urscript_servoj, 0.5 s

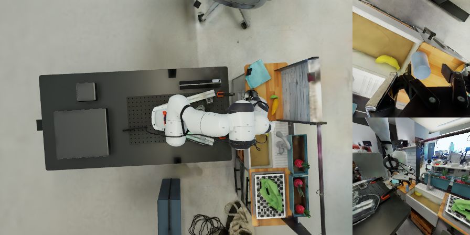R joints -5 46 5 -127 33 179 -64, 511 -27 74, 10 7 -99, -49 87 2, 61. Camera 12 62 2009, -1 -3 -100, 100 -1 -1
servoj([-0.0853, 0.8030, 0.0874, -2.2122, 0.5788, 3.1219, -1.1198])
rq_move(71)

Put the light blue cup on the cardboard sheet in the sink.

servoj([-0.1119, 0.8915, 0.1146, -2.1402, 0.5723, 3.1685, -1.1378])
rq_move(72)
